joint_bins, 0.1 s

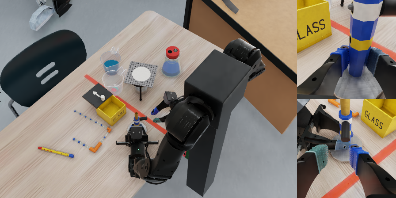R joints 4 40 -67 98 22 -8 8, 204 6 103, 56 71 -43, 78 -62 -1, 28. L joints -12 -23 49 34 -8 -19 -57, 256 58 35, 63 -75 -19, -77 -64 0, 22. Camera -186 544 1206, 35 -44 -83, -78 -63 1

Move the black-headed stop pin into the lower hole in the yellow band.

128 128 128 128 128 128 128 81 127 129 128 126 128 127 126 0
